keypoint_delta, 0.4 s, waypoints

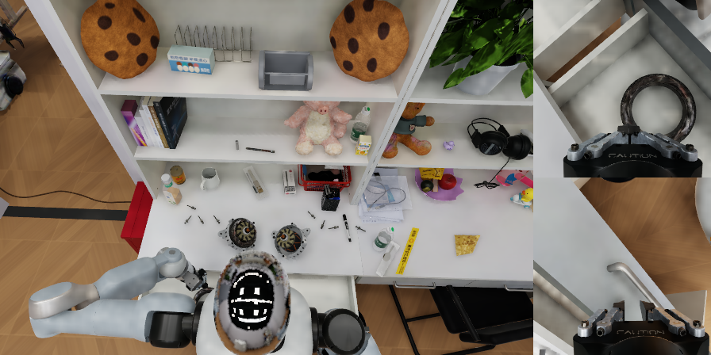R 215 1422 203, -33 67 66, -62 38 -69, 22. L -238 1363 380, 27 96 0, -63 18 -75, 0. Camera 1368, 1 82 57, 100 -1 0

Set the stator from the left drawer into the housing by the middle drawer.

R497498556499499502495502495 L495499488484503500489504496
